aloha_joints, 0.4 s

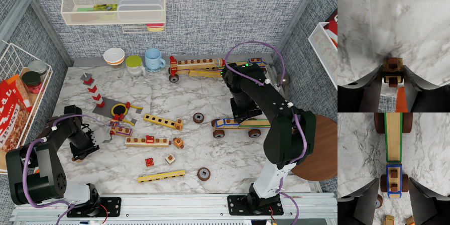R joints 13 105 93 -85 27 105, 321 -275 137, 0 -46 -89, -100 0 0, 49. L joints 12 85 46 -52 0 78, 206 390 29, 1 -1 -100, -91 -43 0, 32. Camera -117 3 859, 54 1 -84, -1 -100 -2
[0.218, 1.475, 0.810, -0.904, 0.004, 1.356, 0.37, 0.234, 1.827, 1.616, -1.483, 0.472, 1.831, 0.58]

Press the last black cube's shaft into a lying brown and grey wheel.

[0.121, 1.228, 0.821, -1.020, 0.095, 1.238, 0.00, 0.234, 1.827, 1.616, -1.483, 0.472, 1.831, 0.58]
